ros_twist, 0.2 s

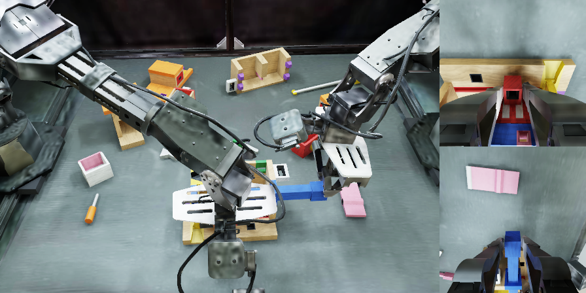R -145 -152 90, -1 14 -99, -100 -6 1, 21. L -181 18 42, 26 1 -97, -6 100 0, 20. Camera -562 8 586, 72 3 -70, 1 -100 -3

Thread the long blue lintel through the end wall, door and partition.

right_twist: {linear: {x: -0.003, y: 0.022, z: 0.000}, angular: {x: 0.00, y: 0.00, z: 0.00}}
right_gripper: {position: 0.000}
left_twist: {linear: {x: 0.000, y: 0.000, z: 0.000}, angular: {x: 0.00, y: 0.00, z: 0.00}}
left_gripper: {position: 0.000}
